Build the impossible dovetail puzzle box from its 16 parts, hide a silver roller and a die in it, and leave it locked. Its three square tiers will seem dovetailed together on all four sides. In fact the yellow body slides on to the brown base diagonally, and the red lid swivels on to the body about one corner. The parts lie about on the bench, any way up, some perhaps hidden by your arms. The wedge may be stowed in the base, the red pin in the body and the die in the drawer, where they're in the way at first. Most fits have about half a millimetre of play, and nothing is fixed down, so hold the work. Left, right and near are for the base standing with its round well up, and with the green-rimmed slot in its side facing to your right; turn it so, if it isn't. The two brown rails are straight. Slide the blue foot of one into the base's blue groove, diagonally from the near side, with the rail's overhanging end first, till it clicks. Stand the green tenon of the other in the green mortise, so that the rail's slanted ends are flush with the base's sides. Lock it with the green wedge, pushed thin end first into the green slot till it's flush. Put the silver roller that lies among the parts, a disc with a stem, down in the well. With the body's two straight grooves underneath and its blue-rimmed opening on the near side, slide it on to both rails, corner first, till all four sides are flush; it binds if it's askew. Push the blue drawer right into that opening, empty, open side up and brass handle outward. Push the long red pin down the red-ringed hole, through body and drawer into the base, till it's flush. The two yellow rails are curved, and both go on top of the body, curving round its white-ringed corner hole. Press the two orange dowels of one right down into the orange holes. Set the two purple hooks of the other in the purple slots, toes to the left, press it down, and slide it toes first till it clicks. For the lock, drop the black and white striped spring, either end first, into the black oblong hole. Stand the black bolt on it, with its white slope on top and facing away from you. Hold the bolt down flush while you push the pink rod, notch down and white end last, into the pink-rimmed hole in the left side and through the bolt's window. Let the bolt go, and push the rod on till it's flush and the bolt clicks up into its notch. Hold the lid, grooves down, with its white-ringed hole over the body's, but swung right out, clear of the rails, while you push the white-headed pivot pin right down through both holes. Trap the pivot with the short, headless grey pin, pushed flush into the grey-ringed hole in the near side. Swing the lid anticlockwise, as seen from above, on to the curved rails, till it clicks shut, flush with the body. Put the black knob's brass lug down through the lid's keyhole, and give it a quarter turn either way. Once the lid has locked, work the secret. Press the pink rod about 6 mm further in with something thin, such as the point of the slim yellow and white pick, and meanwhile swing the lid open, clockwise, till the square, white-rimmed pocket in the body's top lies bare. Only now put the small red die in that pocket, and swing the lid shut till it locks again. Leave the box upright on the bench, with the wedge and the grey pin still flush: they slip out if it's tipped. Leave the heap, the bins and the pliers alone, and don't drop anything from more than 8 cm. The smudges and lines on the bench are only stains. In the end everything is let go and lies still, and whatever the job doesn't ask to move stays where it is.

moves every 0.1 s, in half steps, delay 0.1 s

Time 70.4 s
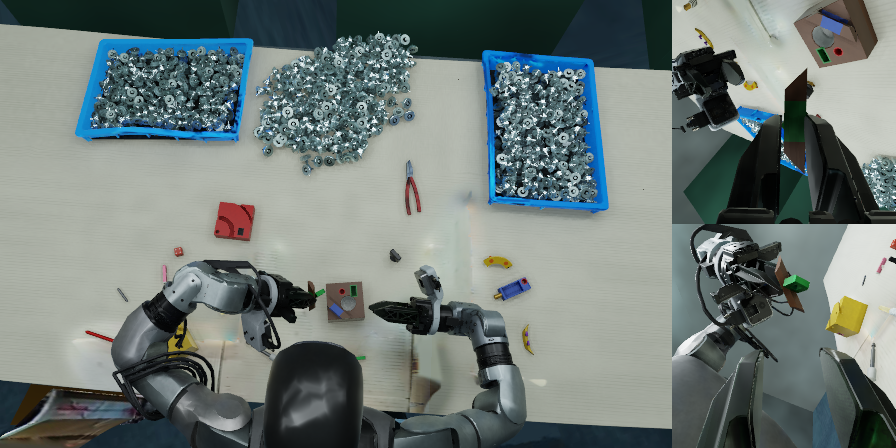C572 R516753293402484508488592537030e567740252 L490748298566574509432555549012e425725275

R539502509554500445500 L496524522444444521490
R539502511554500445500 L500530524446444523490
R541502513556498445500 L508530523446444523490
R541500513556498445500 L510530523448444524490
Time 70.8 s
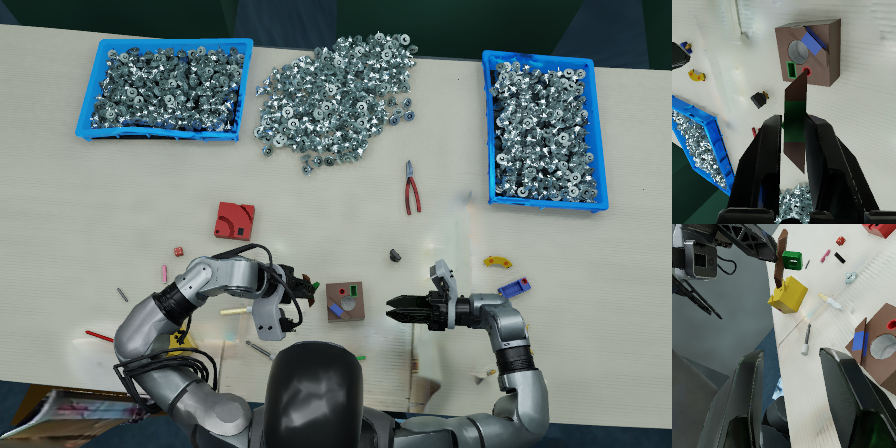C572 R524754294402519507519573565030e573732248 L490752302553585501415553501012e429723279

R539498515556496447500 L514534525448444524490
R537496515556494447500 L518536525448444524490
R536498517558492447500 L530540526448444524490
R536500517558490447500 L540544525448442526490e570494540
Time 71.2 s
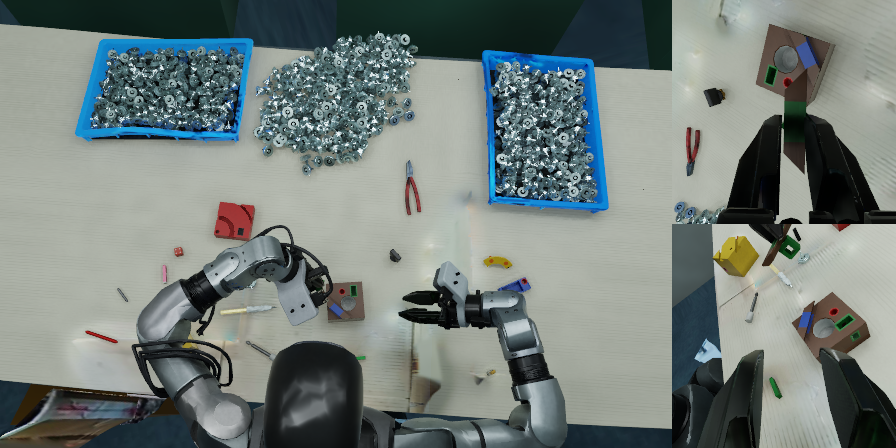C572 R530754295410542512533546582030e575726245 L494758305543590489414537464012e436724284

R532504519560488447500e510460475 L556552523450444526490e586494541
R530508520560486447500e508464475 L564558521450444526490
R517502515541490466500 L552554516465458519490
R507496511523494484500 L532540517481470514490
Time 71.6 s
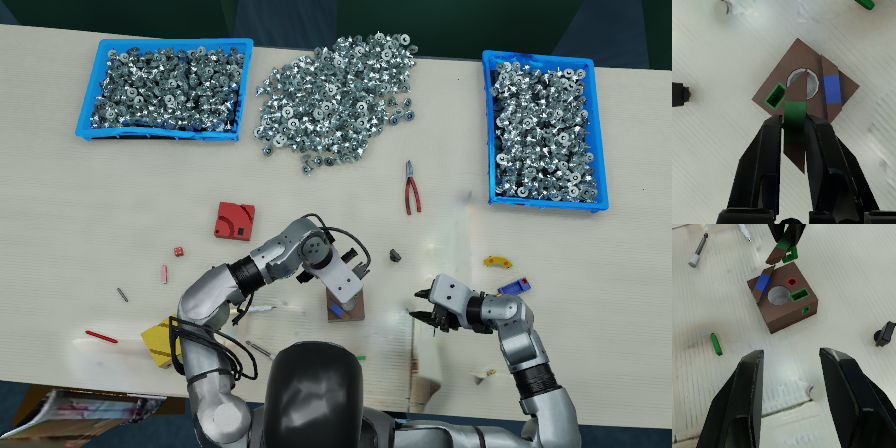C572 R535757296425562522534509594030e577720241 L506767306535589473426509433012e450725290

R505492512512500495500 L514524519493484507490
R507494507506502498500 L513516513496492504490
R507494507 L507506511
R506496505 L505502508e508486503
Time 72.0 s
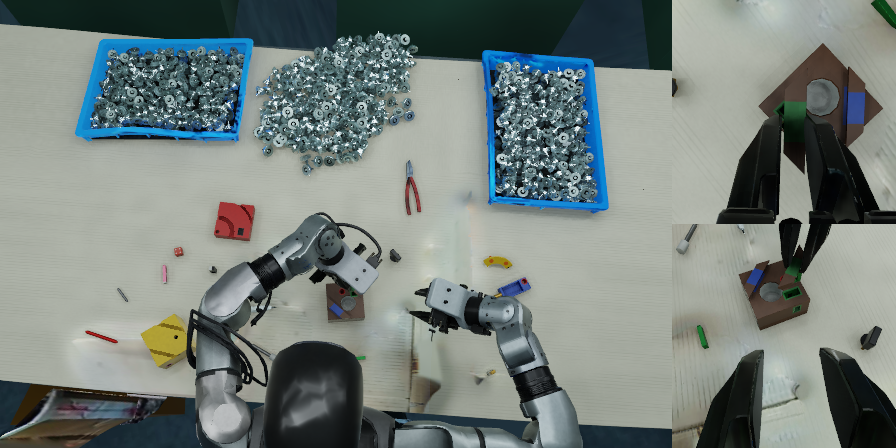C572 R535757297427564524533502595030e577719241 L509772308534589469434499425012e458727291

R506496505 L502498506e502484504
R506496505 L502496504
R506496505 L500494504
R506496505 L502492506
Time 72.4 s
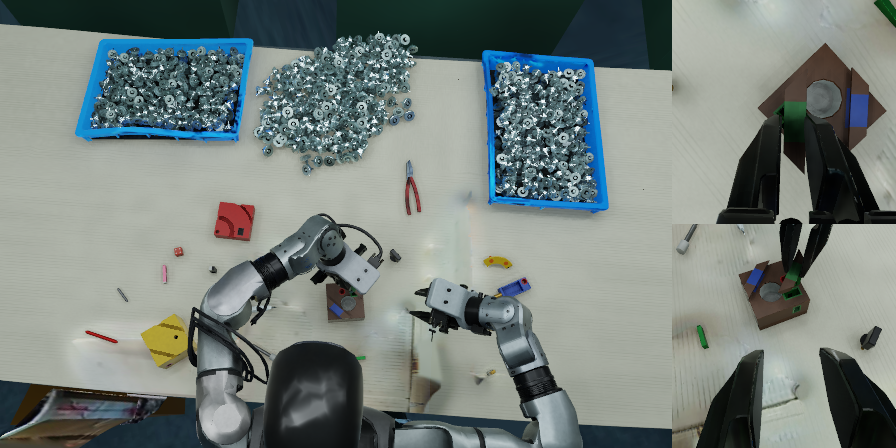C572 R535757297426563524533502595030e577719240 L509774308533589469434498425012e459726292

R506496505 L503490508
R505496508 L503490508
R504496506 L502490506
R504498506 L504490506
R504498504 L504492506
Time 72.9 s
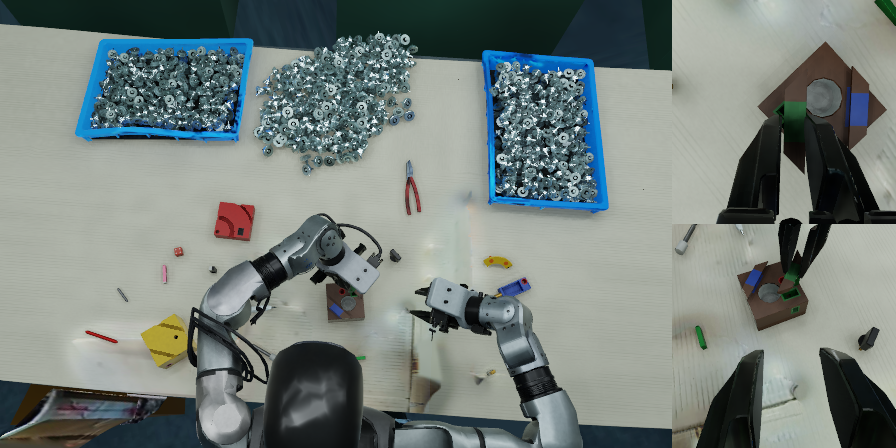C572 R535756297427563524533502594030e577719240 L509774308533589469434498425012e458726292

R504498504 L503492508
R504498504 L503490508
R504498504 L502490506
R504498504 L502490506
R504498504 L504490506
R504498504 L502492506
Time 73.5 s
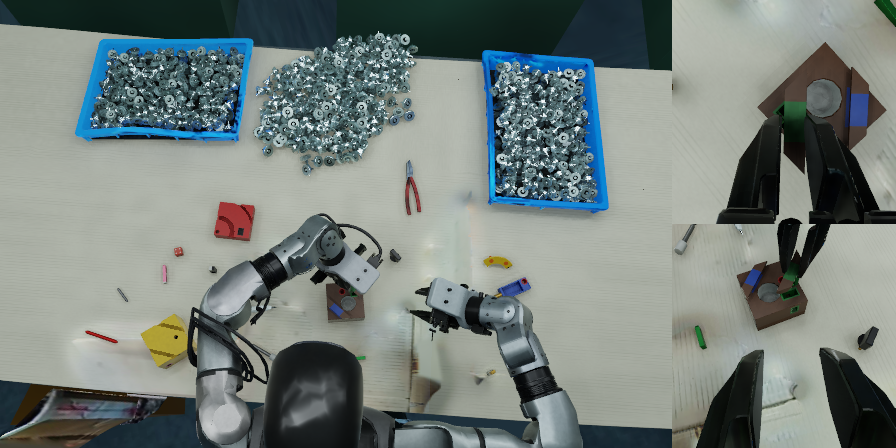C572 R535756297427563525533501594030e577719240 L509774308533589469434498425012e458726292

R504498504 L502492506
R502500502 L502490506
L502490506
L502490506
L503492508
L503492508
L503490508
L502490506
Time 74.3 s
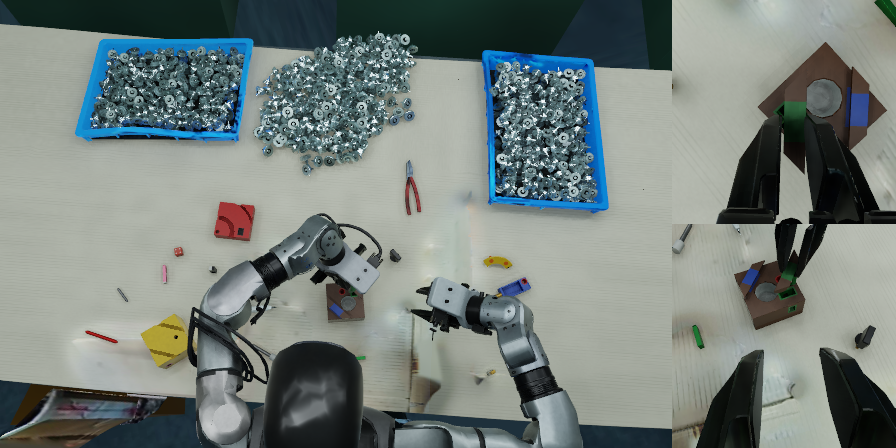C572 R535756298427564525533501594030e577719240 L509774308533589469434498425012e458726292

L502490506
L502490506
L504494504504500498490
L506498501504500496490
L506500501504500496490
L506502499503502494490
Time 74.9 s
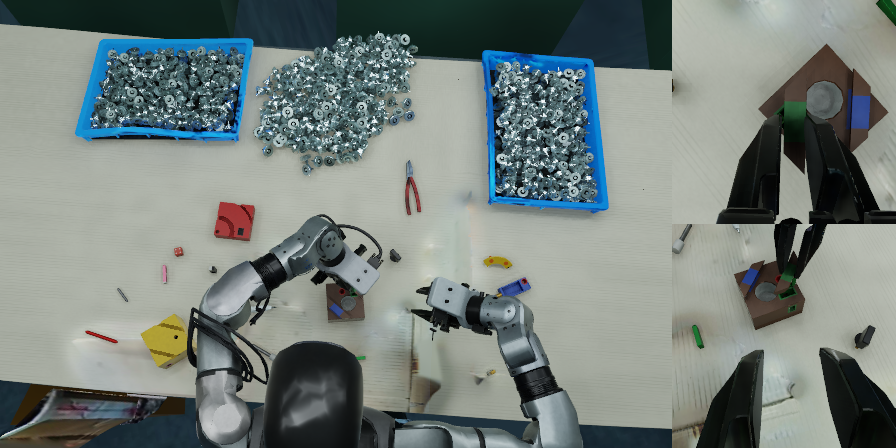C572 R535756298427564525533501594030e577719240 L509774308534589469435499424012e458726291

L506502499505502494490
L506500499505502494490
L506496501504502496490
L504494504
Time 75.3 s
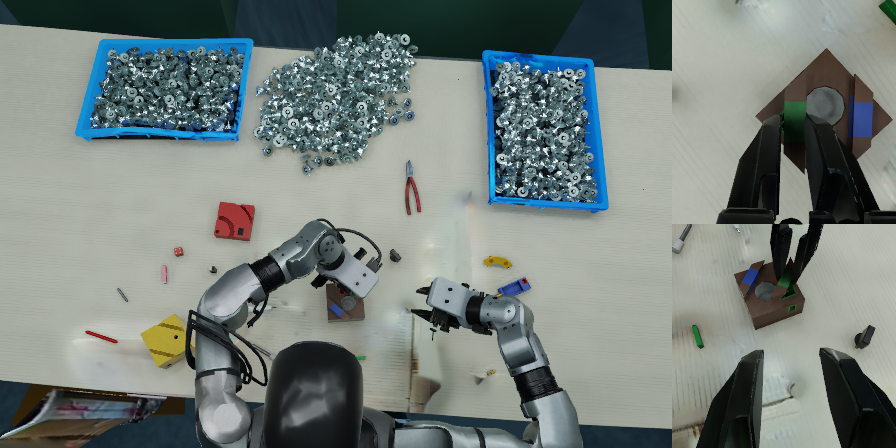C572 R535756298427564525533501594030e577719240 L510776307537588470434502425012e457727291

L502494506
L502494504
L502494504
L502494504
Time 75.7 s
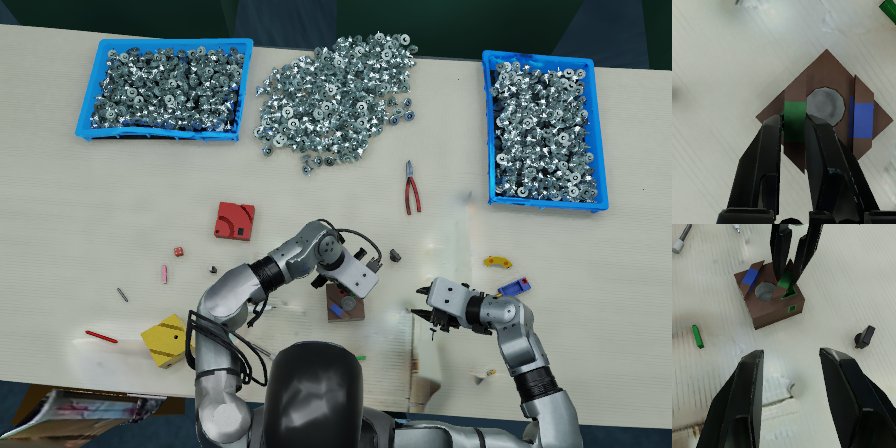C572 R535756298427564525533501594030e577719240 L510776307537588470434502425012e457728291

L502494504
L502494504
L502494504
L502496504
L500496504
L500496504
L500496504
L500496504
L502496504
L500496504
L500496504
L500496504
L500496504
L500496504
L500498504
hold
